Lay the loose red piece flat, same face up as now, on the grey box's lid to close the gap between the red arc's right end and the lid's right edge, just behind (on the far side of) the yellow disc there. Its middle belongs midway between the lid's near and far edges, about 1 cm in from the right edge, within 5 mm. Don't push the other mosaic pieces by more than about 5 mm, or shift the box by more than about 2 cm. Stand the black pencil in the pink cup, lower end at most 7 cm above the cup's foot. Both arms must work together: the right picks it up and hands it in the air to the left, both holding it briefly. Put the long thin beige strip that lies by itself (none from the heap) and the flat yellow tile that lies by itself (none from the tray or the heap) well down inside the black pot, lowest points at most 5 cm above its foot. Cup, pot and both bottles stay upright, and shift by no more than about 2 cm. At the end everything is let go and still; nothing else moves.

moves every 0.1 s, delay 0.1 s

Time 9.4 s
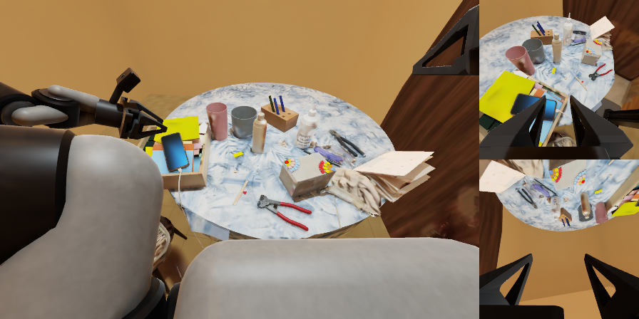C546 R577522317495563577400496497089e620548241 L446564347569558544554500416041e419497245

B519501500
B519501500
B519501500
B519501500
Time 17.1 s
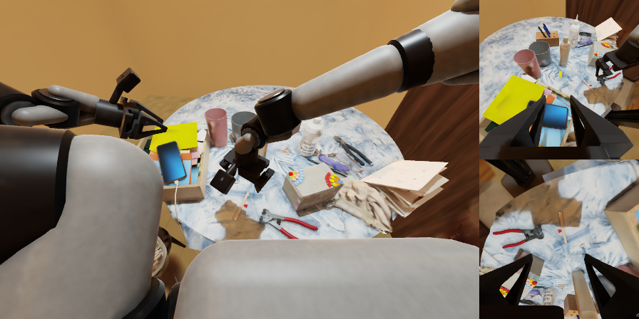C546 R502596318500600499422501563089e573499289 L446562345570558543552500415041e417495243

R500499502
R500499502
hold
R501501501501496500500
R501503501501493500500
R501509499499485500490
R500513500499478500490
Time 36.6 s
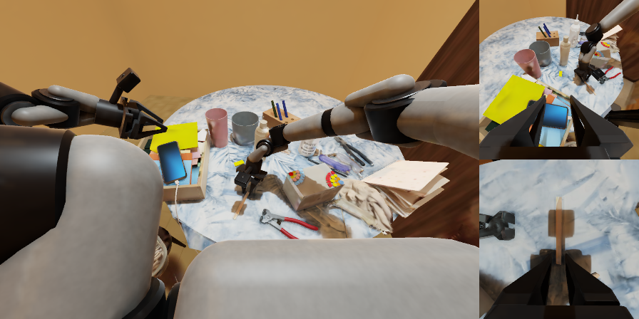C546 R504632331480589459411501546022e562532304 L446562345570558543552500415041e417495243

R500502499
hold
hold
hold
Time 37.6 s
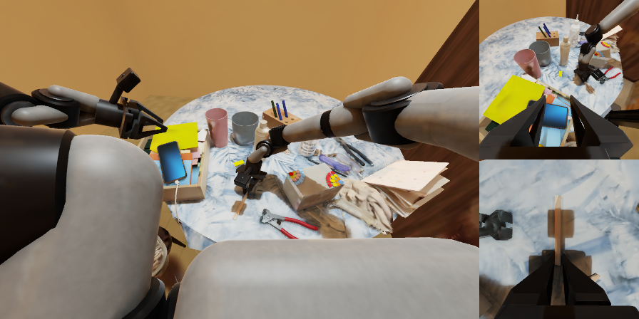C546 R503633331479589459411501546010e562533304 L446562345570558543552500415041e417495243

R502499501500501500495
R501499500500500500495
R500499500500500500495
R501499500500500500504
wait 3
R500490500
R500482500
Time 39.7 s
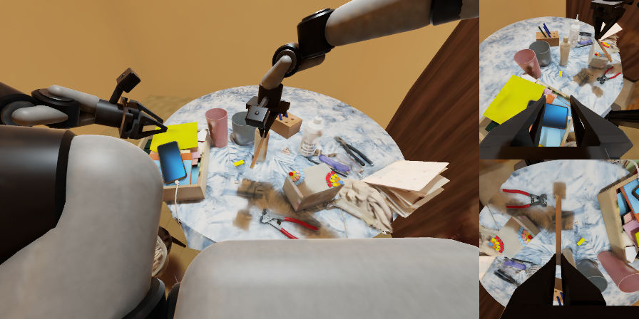C546 R517570344496600493409500542007e570490282 L446562345570558543552500415041e417495243

R509473507506499497500
R506481505504499498500
R504491502
R502495501
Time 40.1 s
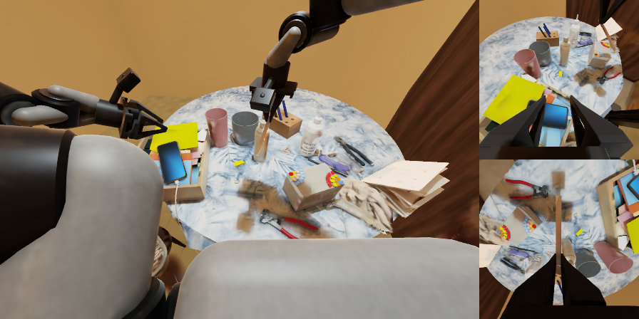C546 R519561346499600500409499541007e570486278 L446562345570558543552500415041e417495243

R501497501
R500497501
R500497500
R501497500
R500498500
R500498500
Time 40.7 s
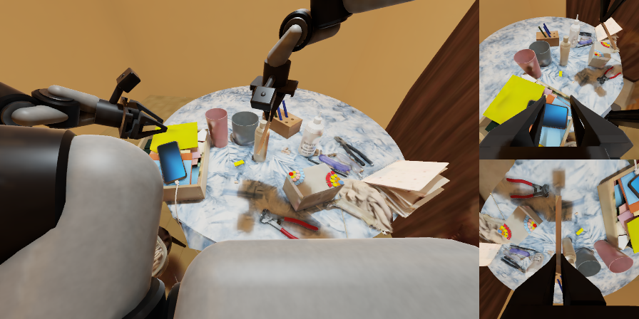C546 R519560346500600500409500541007e570486278 L446562345570558543552500415041e417495243

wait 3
B506501500
B511502500
B515503500
B518504500
B518505500
B518505500
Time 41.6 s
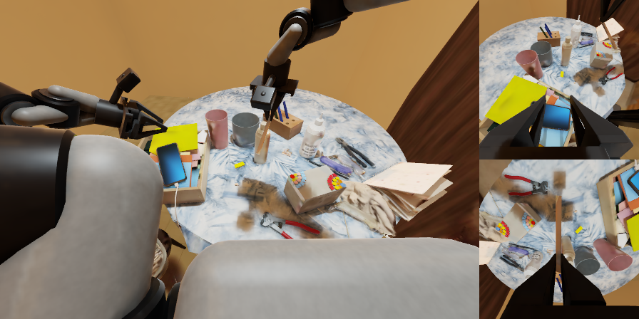C546 R521561348500600500408500540007e572487280 L447563346569558544553500415041e419496244

B518505500
B518505500
B519505500
B519504500
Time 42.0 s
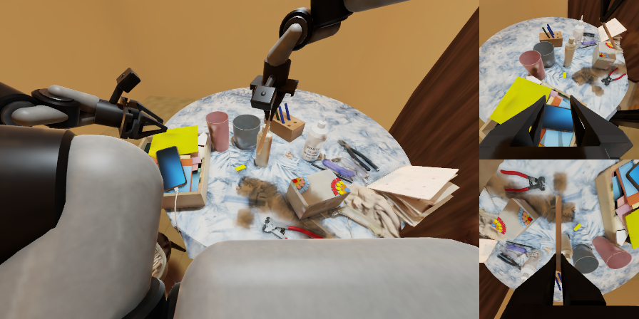C546 R520562347500600500408500539007e572488280 L446564345569558545554500416041e420497242

B519504500
B519504500
B518505500
B518505500
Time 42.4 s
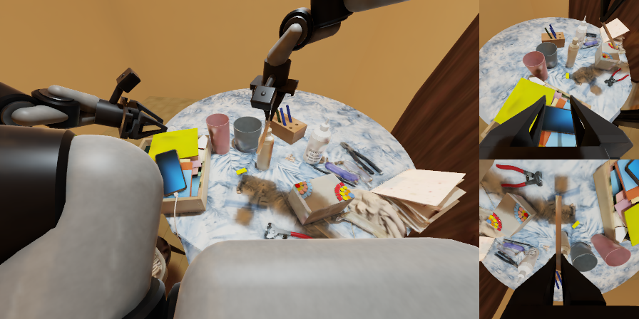C547 R517561346500600500408500538007e570486279 L443563343568558545555500416041e417495241

B518505500
B518505500
B518504500
B519504500
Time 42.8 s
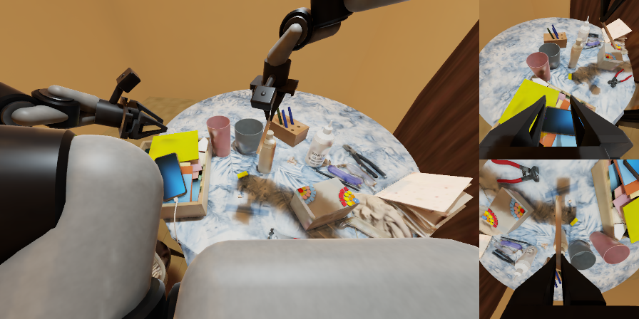C546 R521562347500600500408500538007e573488280 L447564344568558545555500416041e421497241

B519504500
B519505500
B519505500
B518505500
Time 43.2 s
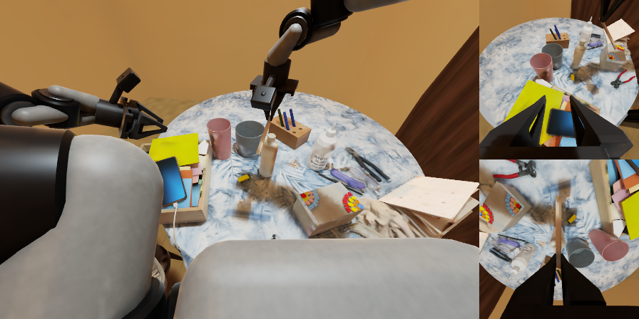C546 R518565344500600500408500539007e570491276 L444567342569558544554500416041e417499239

B518505500
B518504500
B518504500
B518504500
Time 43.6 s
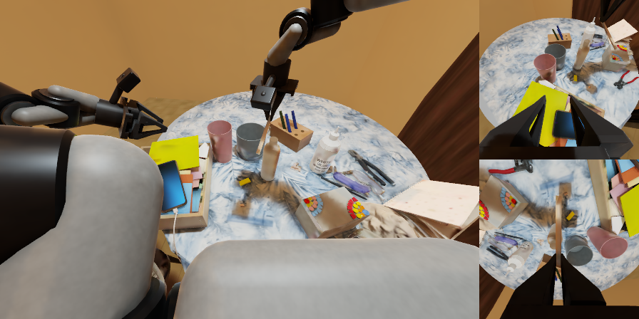C546 R520562349500600500408500540007e571488281 L446564347569558544553500415041e418497245

B519505500
B519505500
B519505500
B519505500
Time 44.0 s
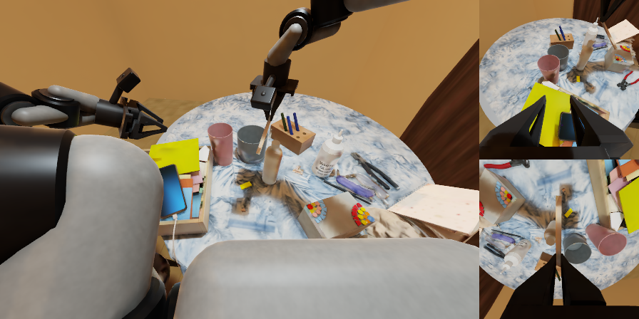C546 R516561347500600500408500539007e568487279 L442563345569558544554500416041e415496242

B518505500
B518504500
B518504500
B518504500
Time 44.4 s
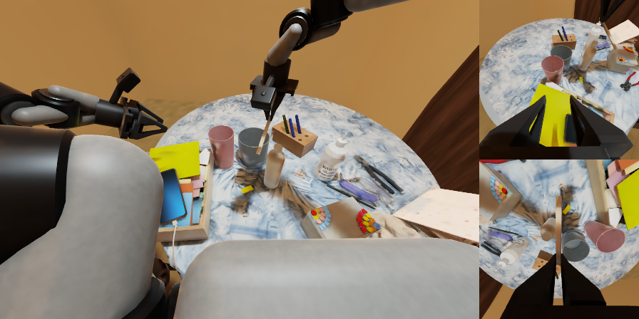C546 R519562348500600500408500539007e571488281 L445564347569558544554500416041e418497244

B519505500
B519505500
B519505500
B518505500
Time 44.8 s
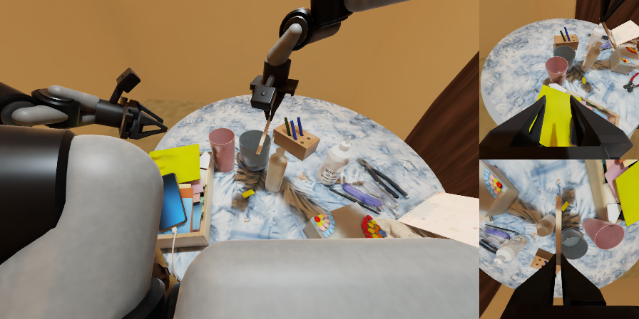C546 R519558350500600500408500538007e572484284 L445560348568558545555500416041e419492245

B518504500
B518504500
B514503500
B509502500
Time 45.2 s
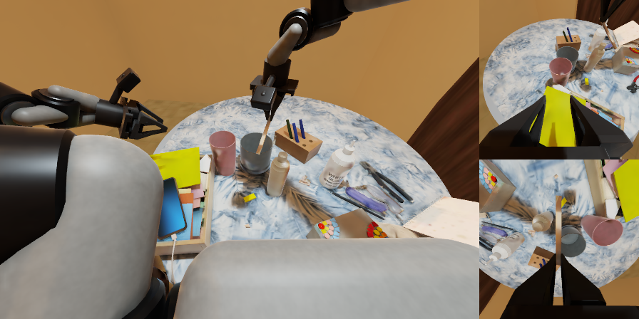C546 R521562349500600500407500538007e574488282 L447564346568558545555500416041e421497243

hold
hold
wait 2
R500502510502501499500
R500505519504502498500
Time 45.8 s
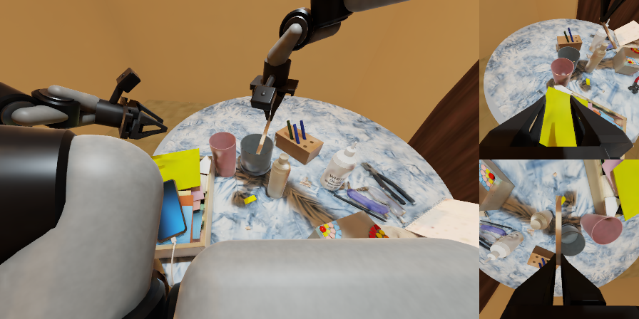C546 R520563349500600501408500540007e571489282 L446565347569558544553500415041e418497244

R497511539508503496500
R496518553511504495500
R494526555512505494500
R494531551512505494500
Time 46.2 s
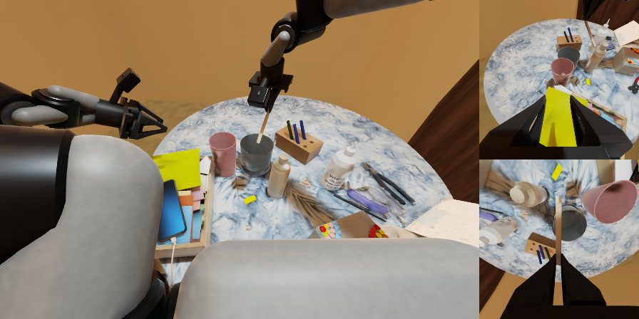C546 R522566367509599514411501545007e565493288 L446565347569558544553500415041e418497244

R492540534507502497500
R494546519
R497553507
R500558502
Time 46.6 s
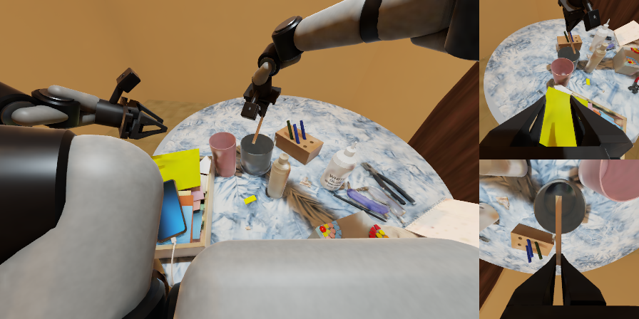C546 R520581380513596523412500547007e559503297 L446565347569558544553500415041e418497244

R500559499
R498556498
R498547499
R498541499
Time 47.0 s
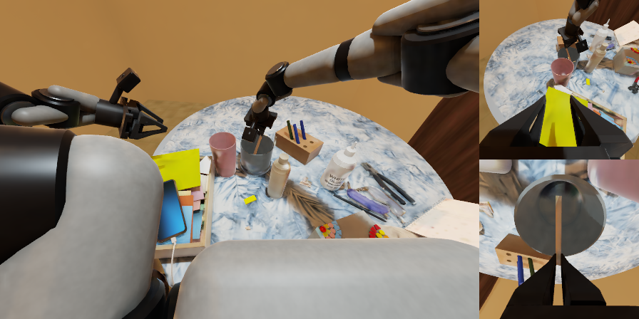C546 R520602380513597523412501547007e558513302 L446565347569558544553500415041e418497244

R498529499
R499521498
R499510500
R500504501
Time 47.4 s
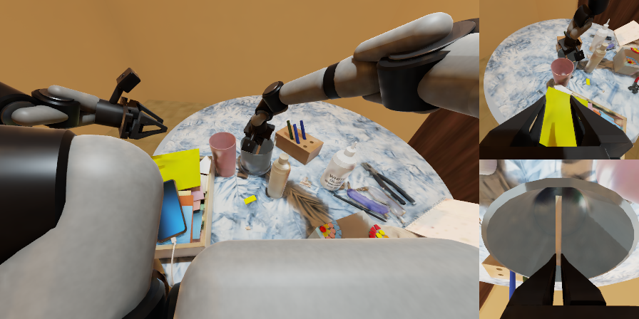C546 R520612380513597522412501547007e557519304 L446565347569558544553500415041e418497244

R500502501501500500514
R500502501501500500512
R500502500501500500508
hold
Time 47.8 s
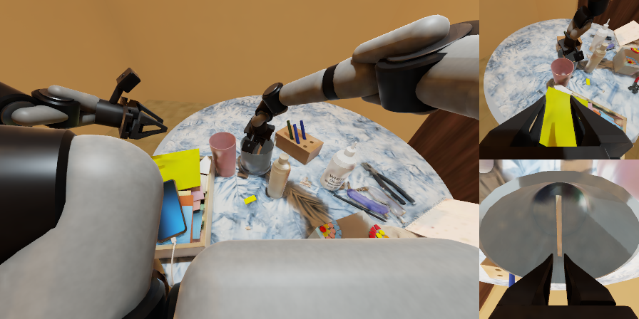C546 R520613380513596523412501548018e557519305 L446565347569558544553500415041e418497244

hold
hold
hold
hold
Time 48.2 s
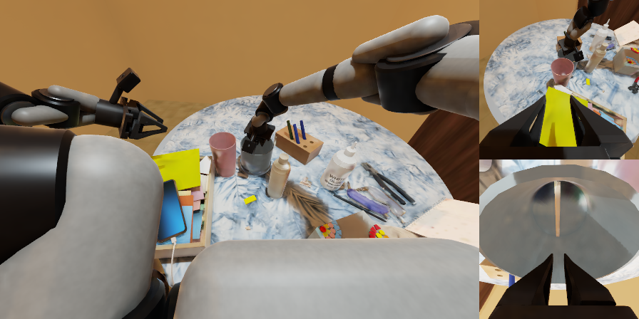C546 R520613380513596523412500548018e557519304 L446565347569558544553500415041e418497244

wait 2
R500490500499502500500
R500481500499503501500
R499462497497508503500
R499443498497511504500
R497450485499513504505
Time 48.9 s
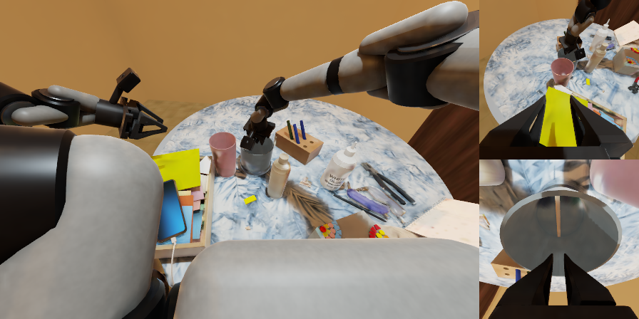C546 R519606378512598518415501553018e558515303 L446565347569558544553500415041e418497244

R494468467498514503505
R491491446495513503508
R490502439496513503506
R490506437497513504509
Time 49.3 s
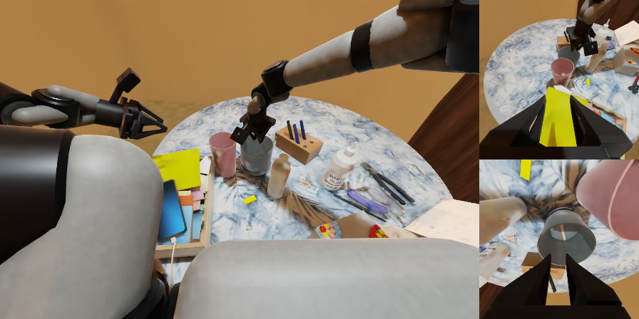C546 R515597362510599512427499568026e562504297 L446565347569558544553500415041e418497244

R487502439497513504507
R488506443497513504509
R489512447497513504506
R495528463496513504500
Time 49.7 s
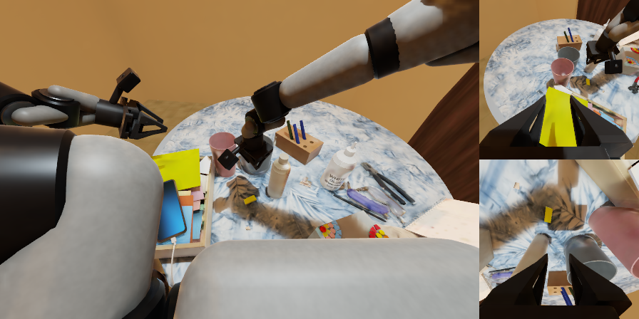C546 R509601337506600507441498580037e565500293 L446565347569558544553500415041e418497244

R497540478496512504500
R500546489496511503500
R498542492495509502500
R497528498497506502500
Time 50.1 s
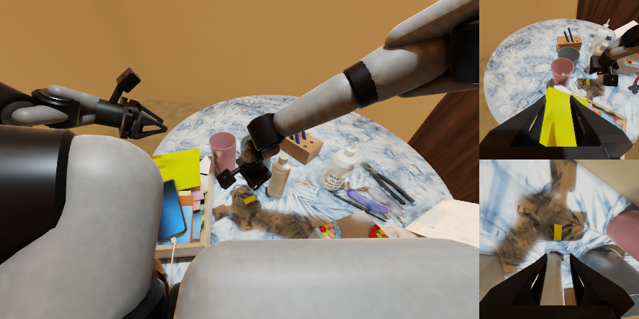C546 R508616329502600503454499589038e565508298 L446565347569558544553500415041e418497244

R499519498498504501500
R500509498
R500502499
hold
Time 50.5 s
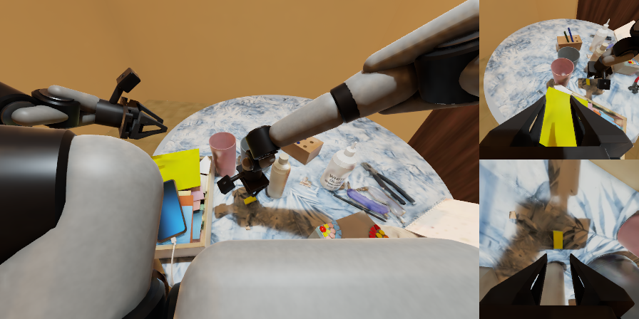C546 R508623328501600501457500590038e564515302 L446565347569558544553500415041e418497244

hold
R499506500
R498514499
R497522497
R497525495499499501500
